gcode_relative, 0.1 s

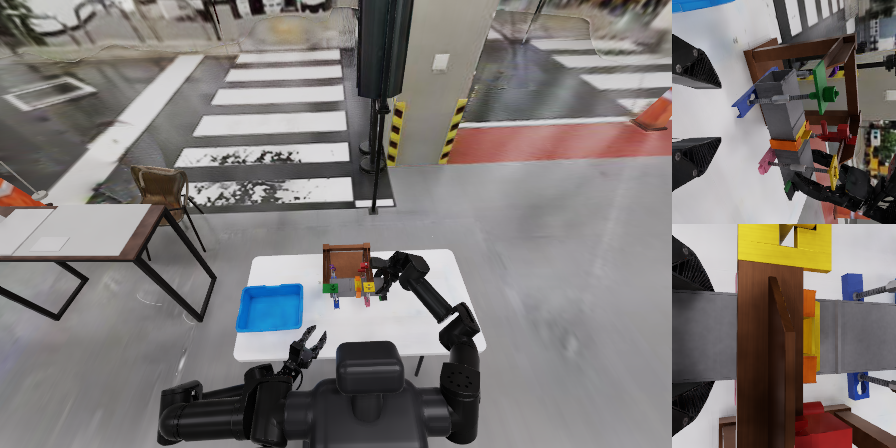R 547 -127 166, 0 40 -91, 100 0 0, 72. L 325 144 206, 81 -47 -34, -50 -87 0, 44. Camera -84 47 1376, 65 1 -76, -2 -100 -3

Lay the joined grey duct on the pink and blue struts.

T1 G91 G1 X-0.2 Y3.3 Z0.0 A0.0 B0.0 C0.0 S31.8
T2 G91 G1 X0.0 Y0.0 Z0.0 A0.0 B0.0 C0.0 S44.4
